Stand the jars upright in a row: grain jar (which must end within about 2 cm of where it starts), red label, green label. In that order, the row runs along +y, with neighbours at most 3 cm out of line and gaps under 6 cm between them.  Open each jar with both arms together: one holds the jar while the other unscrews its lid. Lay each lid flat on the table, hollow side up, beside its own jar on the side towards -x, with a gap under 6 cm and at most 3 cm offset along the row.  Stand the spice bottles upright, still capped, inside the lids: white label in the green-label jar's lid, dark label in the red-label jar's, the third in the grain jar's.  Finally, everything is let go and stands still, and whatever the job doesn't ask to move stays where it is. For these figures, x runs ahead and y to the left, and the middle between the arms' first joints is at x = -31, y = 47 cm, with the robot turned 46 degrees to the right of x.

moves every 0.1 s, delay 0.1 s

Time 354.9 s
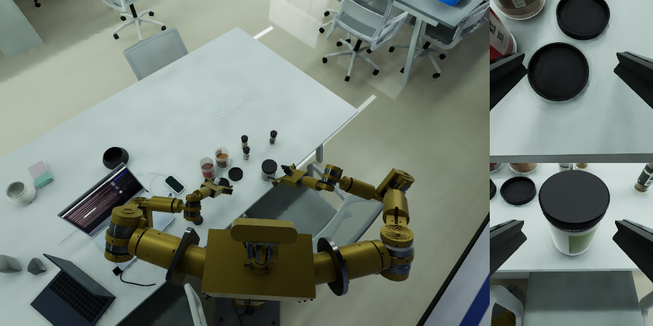C561 R544827416453571552573498568089e655766360 L479843407530578555589498454089e386790353

R493474492498488484500 L552478506511515492500
R486476494497485481500 L552477508512514491500
R481475492496484481500 L549477509513513492500e502506493
R480475489495483482500 L547478508513513493500e504506493
R481476486494482483500 L541487508510510493500
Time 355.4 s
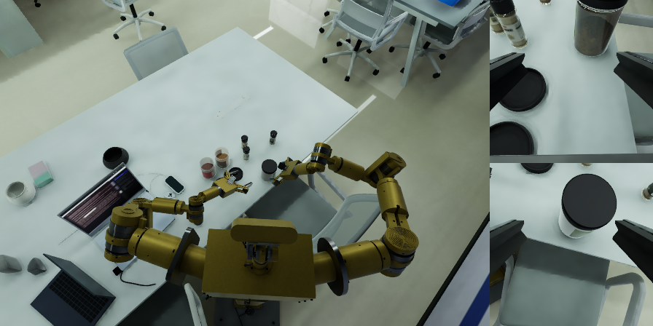C561 R542817410469589535549483586089e637748373 L509829409559557558572497430089e387791352

R481477484493482484500 L534494511508507495500
R481476481492482485500 L523502511504503498500
R481476478491481485500 L516508511502501499500
R482478477491482487500 L511506508
R482479476490483488500 L505505504
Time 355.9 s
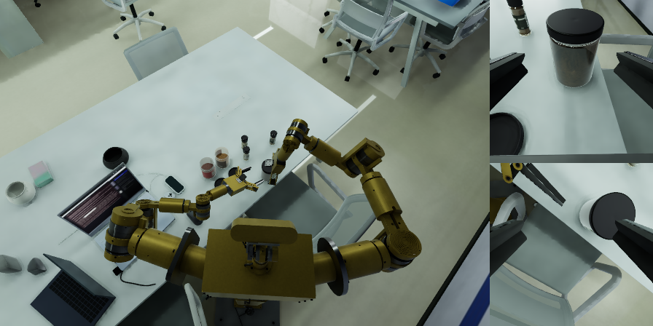C561 R535806401491599511510490599089e608731374 L523828414567547557565500424089e391792352

R487484482493488492500 L502502502
R489489486496494496500
R495495494498497498500
R498498498
hold
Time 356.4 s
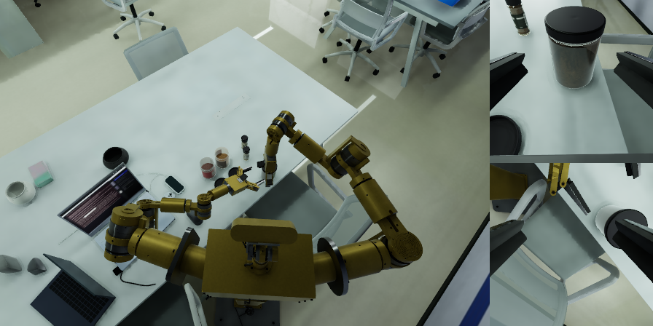C561 R531801395500600500494500600089e590721369 L524829415567547557565500424089e393793352

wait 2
L505504503
L510508505
L518515511
L525520516
L526521518
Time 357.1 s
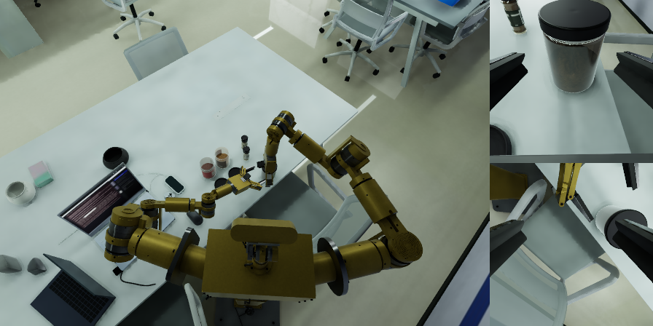C561 R531801395500600500494500600089e590721369 L529834419567547557565500424089e398793352

L526519519
L522515517
L519512515
L513508510
L508504506
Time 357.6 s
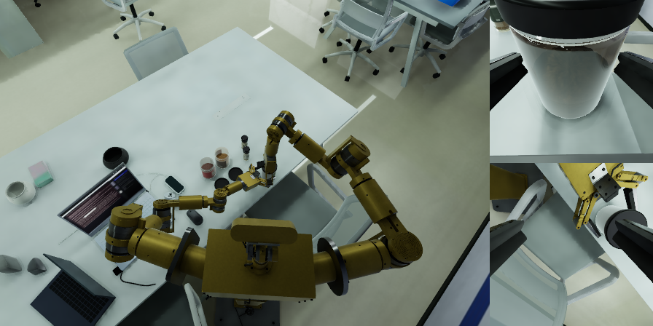C561 R531801395500600500494500600089e590721369 L541843427567547557565500424089e411793352

L503501503
hold
L500499499500500500460
L500500499500500500460
L500500500500500500460
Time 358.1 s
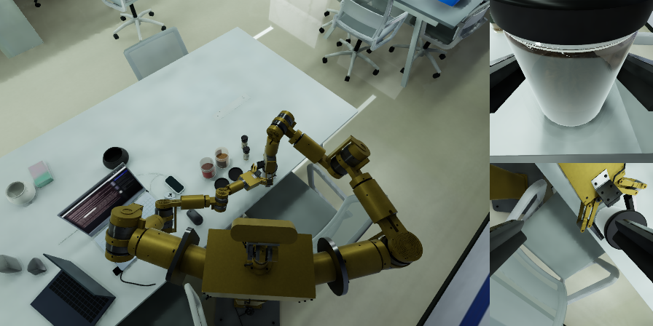C561 R531801395500600500494500600089e590721369 L542844428567547557565500424082e413792352

L500500500500500500460
L500500500500500500460
hold
L499496498
L497491497
R500506500 L492486488
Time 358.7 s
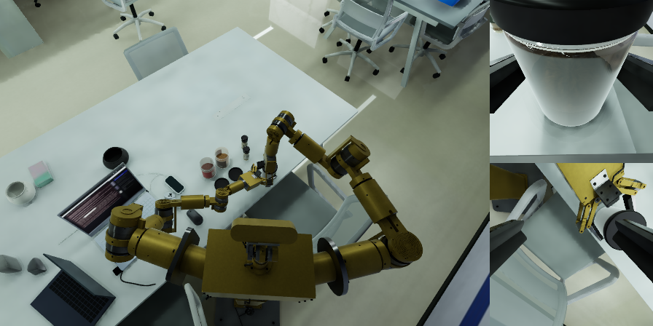C561 R531801395500600500494500600089e590722369 L542842427567547557565499424082e412793352

R500511500 L488483477
R500522499 L483489462
R500532499 L479495451
R501533499 L478501450499501501490
R501529499 L479502452
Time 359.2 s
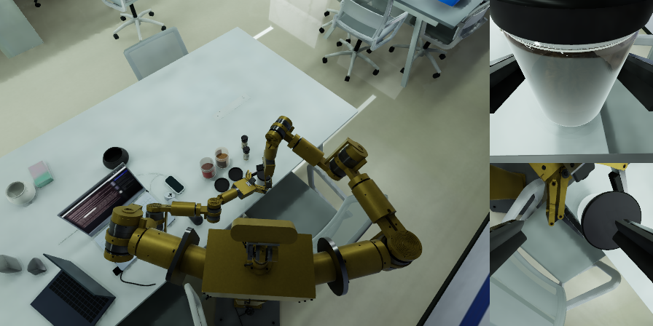C561 R530810395500600501494499600089e591727369 L534835411567546558565499424082e402796348

R501520498 L485502465
R501512498 L491503477
R501506500 L495502490
R500502500 L499501497
hold
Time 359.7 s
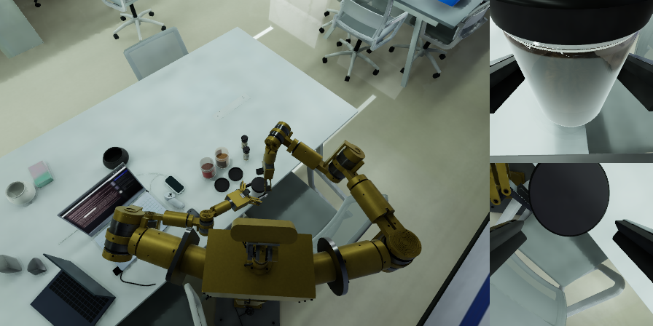C561 R530817395500600500494500600089e592732369 L527837397568547557565499424082e396800340

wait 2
R500504500
R501507500
R501510499
R501512499
R495511498
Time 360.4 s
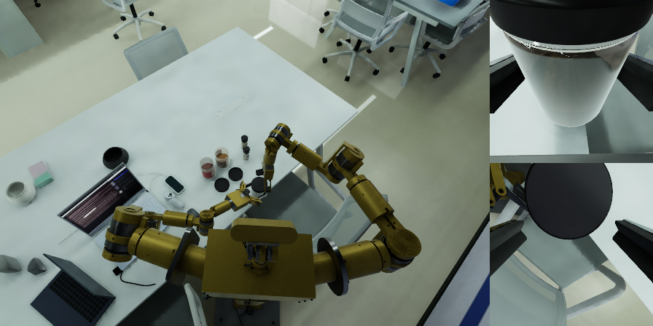C561 R530821395500600501494499600089e591733369 L527837397567547557565499424082e396800340

R489509498
R484505497
R482502496
R485500496
R489499497
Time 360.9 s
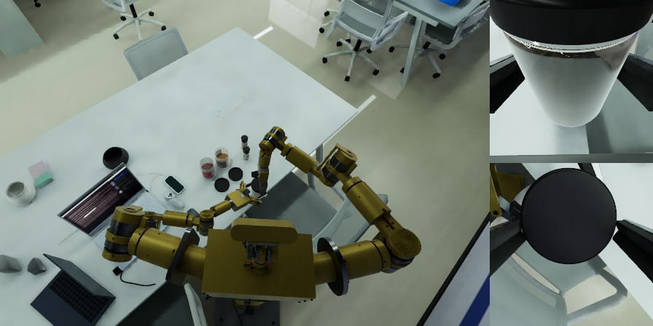C561 R525825394501600500494500600089e585734366 L527837397567547557565499424082e396800340

R494499498
R498499499
R500499500500500500460
R500499500500500500460
R500499500500500500460
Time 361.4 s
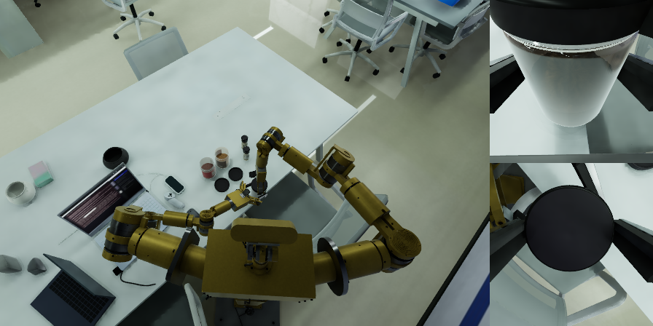C561 R522824394500600500494500600084e582733364 L527837397567548557565499424082e396800340

R500500500500500500460
R500500500500500500460
hold
R499500500500494500490
R499499500500489500490
R500498499500478500490
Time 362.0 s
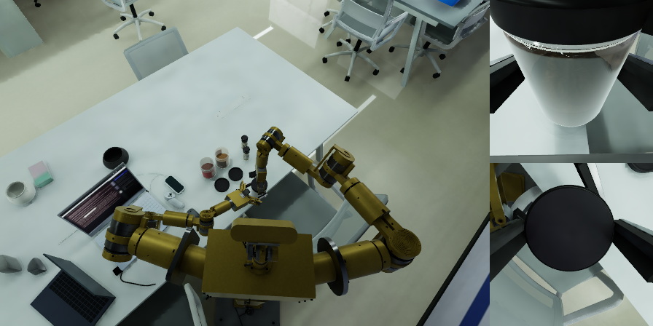C561 R523824394501600500486500599083e582732364 L527837397567547557565499424082e396800340

R500497500500467500490
R500497501500463500490
R500497501500462500490
R500497500500462500490
R500497500500462500490
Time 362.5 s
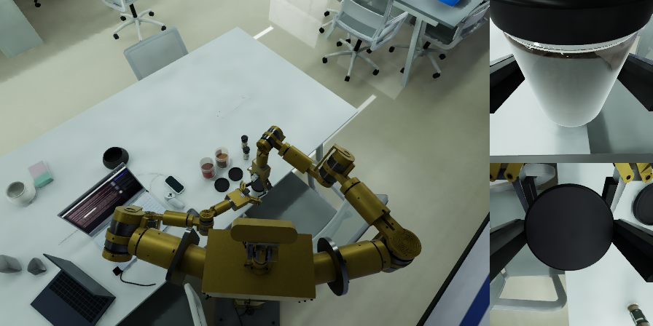C561 R523823394501600500424501565083e582731364 L527836398567547557565499424082e396800340

R500497500500462500490
R500498500500462500490
R499496500500472500490
R499493500500482500490
R499493500500491500490e501501501
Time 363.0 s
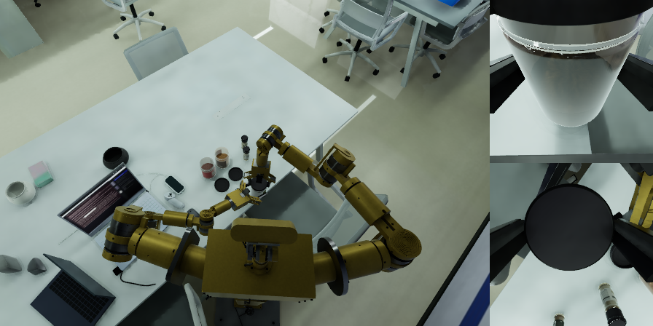C561 R522821394501600500401501512083e582730364 L527836398567547557565500424082e396800341

R500495500e501502501
R498497498
hold
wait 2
R500494500 L488499499500501500490
R500487501500501501490 L477498497
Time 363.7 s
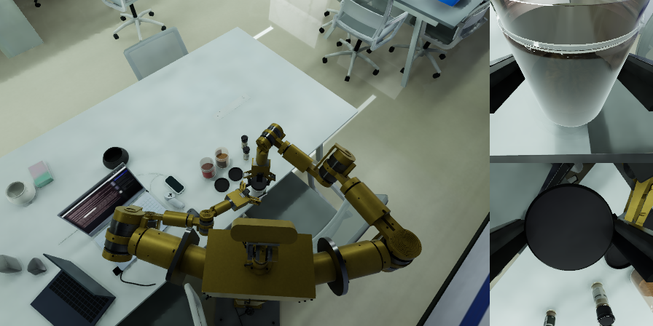C561 R522819394501600500400501508083e582730364 L527836397568547556564499423082e393799340

R498482507499511507490e521503514 L453499496500501500490
R497481513498520512490 L435498494500502500490
R500484518496524514490 L425501498
R500487519494527515490 L424502500500501502490
R500489520492528516490 L426503502500502502490
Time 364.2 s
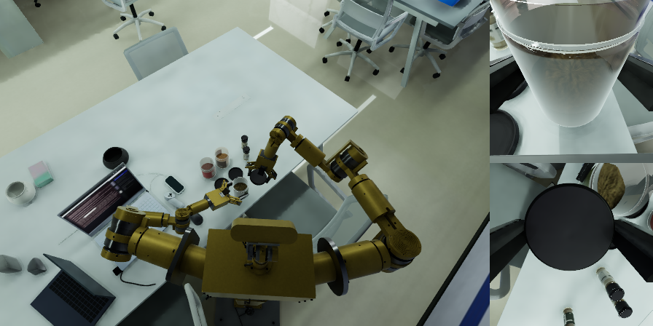C561 R520809398482598499409484539083e595733370 L500833396571546554561499421082e366791335

R501489519491527516490 L426504505500502502490
R502489519489526515490 L429505507
R501489519487526515490 L432507509500501502490
R500489518485525515490 L437508511499502502490
R500489518484524515490 L438509513
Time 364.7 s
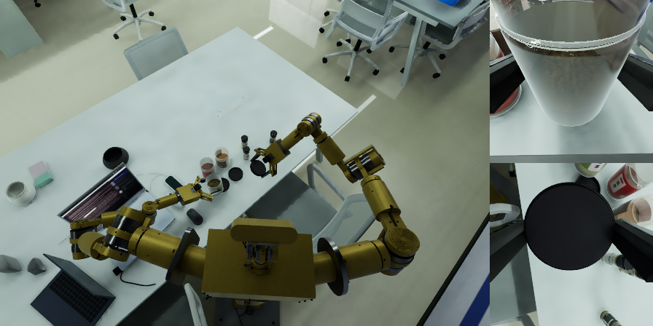C561 R518802407452587498448474581083e615745374 L466833401573545551557499418082e339774321

R500489518482523515490 L442508516500501501490
R500489518480522515490 L446509518
R499489518478521514490 L459511520499500500490
R499489517478520514490 L471513518e500501505
R498489517477518514490 L487514514
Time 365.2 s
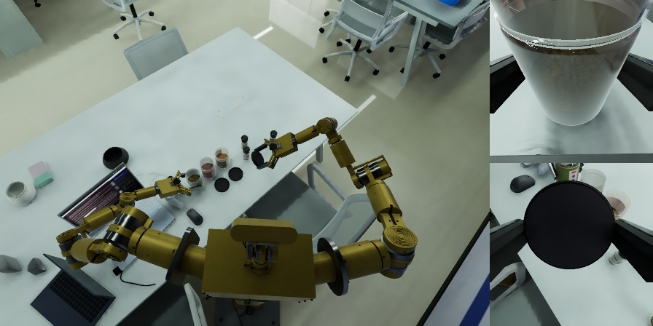C561 R516793417426567496493498600083e625755372 L440838410574547548555499417082e334770311

R499490516475516514490 L499516507
R498488516474515514490 L503511503
R498488517473514514490 L501506501
R497488516473512514490 L500502500
R496488515474510513490e485505498
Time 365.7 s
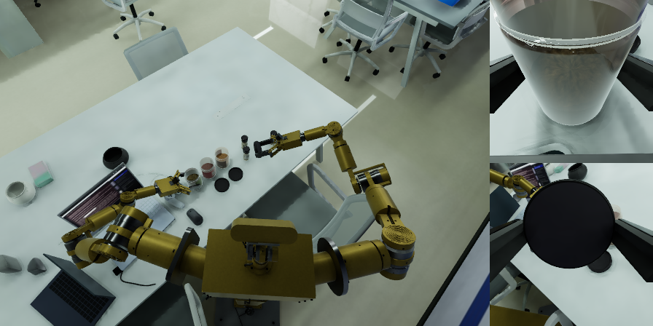C561 R516786426409540495515546588083e625762370 L438844413574547548555498417082e336774312

R497492510481506509490 L500500500500500500514
R497494505488503506490 L500500500500500500509
R498497503494502503490 L500500500500500500508
R499498501 L500500500500500500505
hold
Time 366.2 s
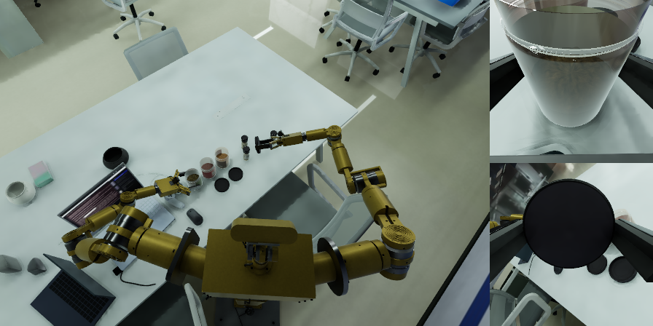C561 R515783430404527495515568571083e621763370 L438843413574547548555498417089e336774312

hold
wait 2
L497496499
L494492498
L486484493
L480477489
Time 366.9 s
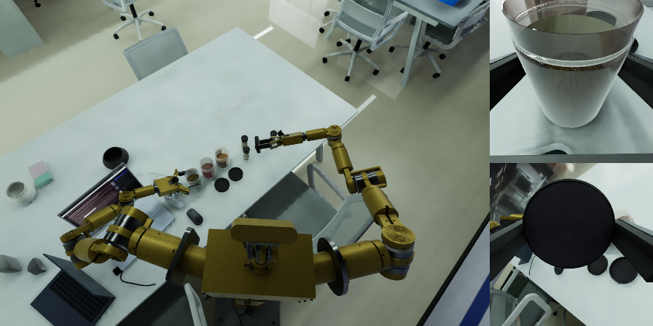C561 R515783430404526495515568572083e621763370 L437840412574546549555499417089e334771311

L476472484
L474467480
L486470482495498497500
L499475485491495493500
L522478494484491486500
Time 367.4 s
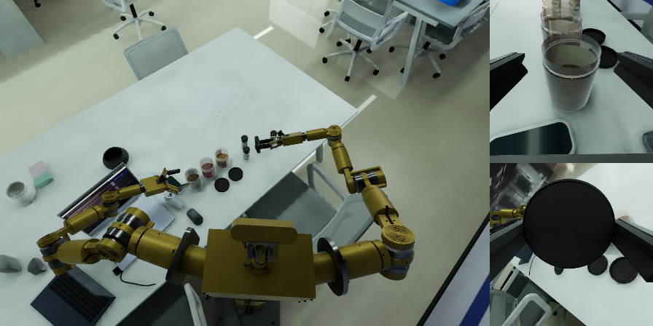C561 R515783430404526495515568572083e621763370 L428823405575545549557493418089e326757304

L540482500477487480500
L550478506476487478500
L554476509475487476500
L555473511475488476500
L555470511474489476500
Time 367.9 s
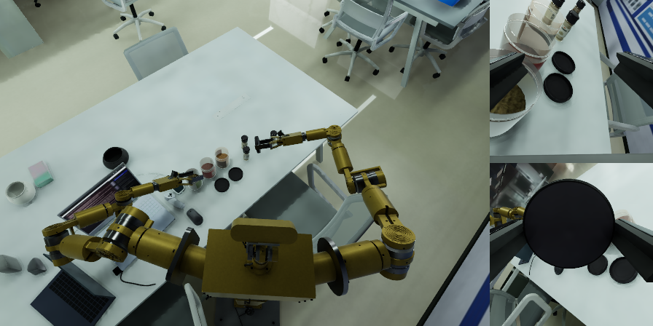C561 R515783430404526495515568572083e621763370 L453812406579538548559431458089e329759316

L554467513474489476500
L555465514475489476500
L556462513474490476500
L556460512473491475500
L556457513473492475500e543538531
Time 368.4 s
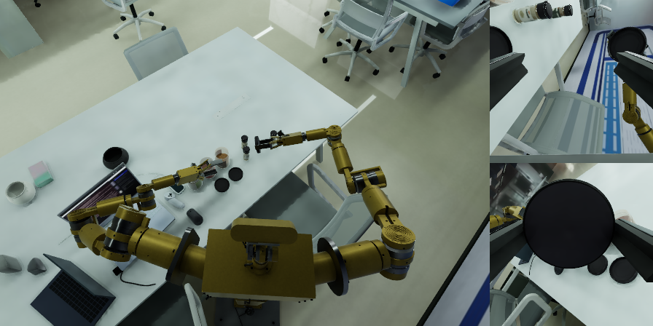C561 R515783430404526495515568571083e621763370 L478798412582531547529405511089e341770332

L557456512472492475500e552541530
L556454513472493475500
L554455513474495476500
L546466515480496482500
L539478516485497487500e558524512
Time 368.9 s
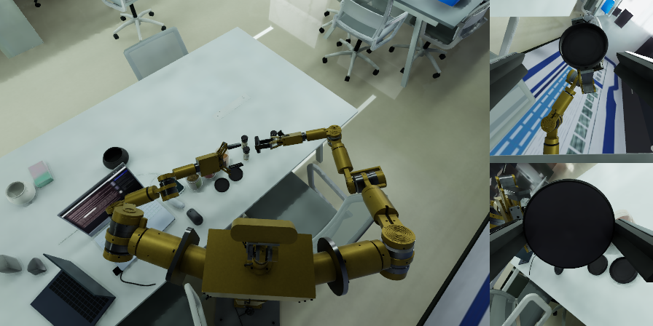C561 R515783430404526495515568571083e621763370 L505779418586521545487423562089e366787346

L528491516492499492500e545519504
L521499512497500495500
L510505510
L506503505
L503502502
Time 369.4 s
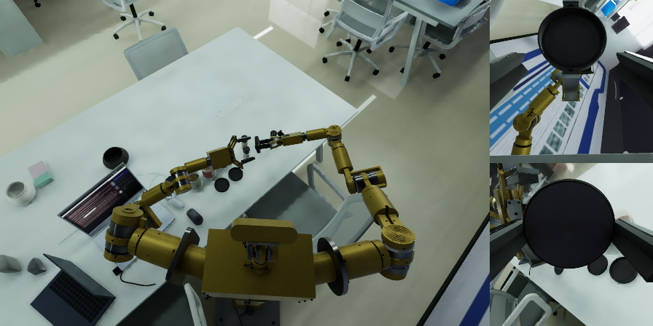C561 R515783430404526495515568571083e621763370 L516777424587518545478432570089e383793349

Le505503499
hold
hold
hold
hold
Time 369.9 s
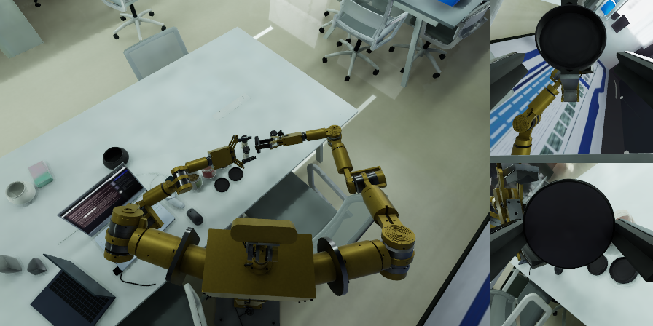C561 R515783430404526495515568571083e621763370 L517776425587518545478432570089e385793349

L502502503
L504504506
L508507510
L511509513
L510509513
L509508512
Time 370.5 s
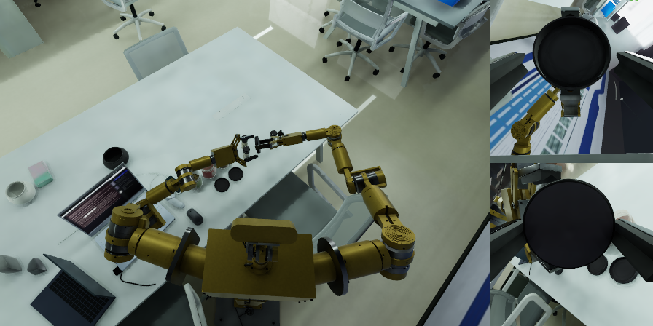C561 R515783430404526495515568571083e621763370 L520780429587518545478432570089e387793350

L507505508
L504503505
L502501502
hold
L500500500500500500460
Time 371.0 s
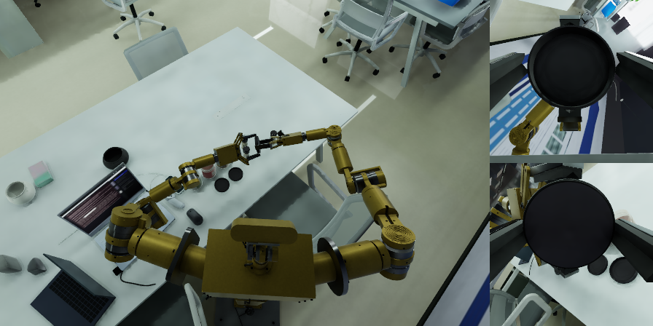C561 R515783430404526495515568571083e621763370 L523782433587518545478432570089e389792352

L499500499500500500460
L499500499500500500460
L499500500500500500460
L500500500500500500460
hold
